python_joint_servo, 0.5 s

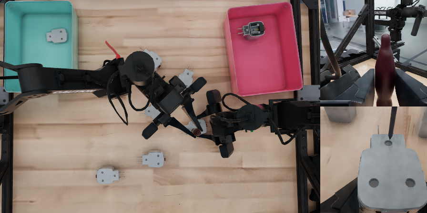R joints 2 102 15 52 -9 -6, -38 -119 22, -18 81 -56, 98 22 1, 42. L joints 12 129 72 58 59 0, -38 -87 171, -73 -68 0, -68 73 0, 16. Camera -3 3 700, 4 -2 -100, -1 -100 2
right.servo_j([0.030, 1.776, 0.255, 0.906, -0.152, -0.112])
right.gripper.move(0.042)
left.servo_j([0.214, 2.256, 1.254, 1.004, 1.026, -0.009])
left.gripper.move(0.016)

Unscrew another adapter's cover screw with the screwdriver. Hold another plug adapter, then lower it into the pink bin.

right.gripper.move(0.035)
left.servo_j([0.205, 2.246, 1.217, 1.033, 0.975, -0.007])
left.gripper.move(0.010)
